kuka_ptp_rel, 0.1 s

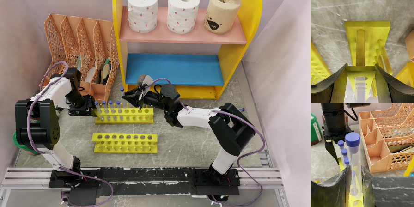R joints 45 98 49 53 -28 1, 291 92 221, 31 95 6, 95 -31 1, 13. L joints 0 96 66 -60 8 -90, 289 251 79, -1 -13 -99, 100 2 -1, 37. Camera -187 2 942, 52 -4 -85, -2 -100 4

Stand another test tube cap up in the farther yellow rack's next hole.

R: PTP_REL {A1 -0.04, A2 0.13, A3 -0.11, A4 0.04, A5 -0.14, A6 0.01}
R: GRIP(0.0)
L: GRIP(17.7)
